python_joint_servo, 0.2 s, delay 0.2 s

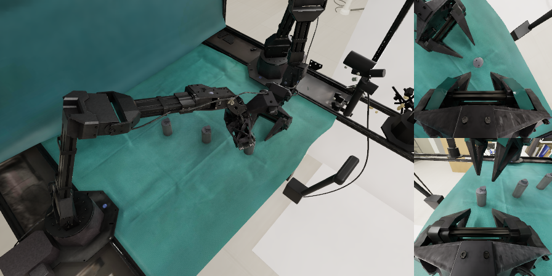R joints 48 20 61 43 -63 -6, -178 -134 37, -12 93 -34, 99 13 0, 59. L joints -17 26 -8 -7 53 22, -177 -44 102, -20 -29 -94, -81 58 -1, 53. Camera -445 408 775, 42 -44 -80, -73 -69 0
right.servo_j([0.845, 0.348, 1.070, 0.754, -1.104, -0.109])
right.gripper.move(0.059)
left.servo_j([-0.292, 0.454, -0.145, -0.121, 0.916, 0.378])
left.gripper.move(0.053)

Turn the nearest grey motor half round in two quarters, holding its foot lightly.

right.gripper.move(0.060)
left.servo_j([-0.284, 0.507, -0.261, -0.121, 0.996, 0.402])
left.gripper.move(0.054)
